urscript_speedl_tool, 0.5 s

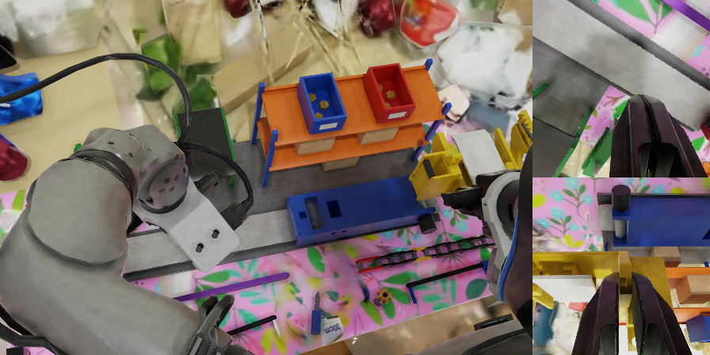R 274 586 281, -11 87 48, -97 0 -23, 7. L -38 653 260, 11 99 2, -72 9 -69, 0. Camera 715, 9 89 45, 100 -10 0

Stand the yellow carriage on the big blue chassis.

speedl(in_tool([0.010, 0.052, 0.018, 0.00, 0.00, 0.00]), a=5) # right
rq_move(255) # right
speedl(in_tool([0.000, 0.000, 0.000, 0.00, 0.00, 0.00]), a=5) # left
rq_move(255) # left
